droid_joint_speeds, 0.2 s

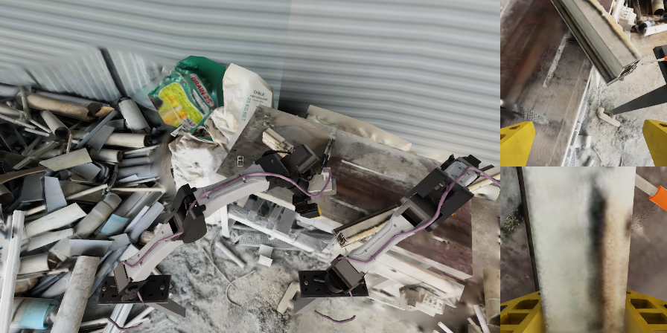R joints -55 126 100 -53 3 14, 255 -698 37, 5 -18 -98, -94 -34 1, 42. L joints -62 143 140 -49 24 27, 224 -266 146, -10 -69 -72, -99 14 0, 88. Camera -162 -33 905, 56 -3 -83, -3 -100 1

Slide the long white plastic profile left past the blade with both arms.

[0.00, -0.02, 0.07, -0.08, 0.00, 0.02, 1.00, 0.00, 0.00, 0.00, 0.00, 0.00, 0.00, 0.07]
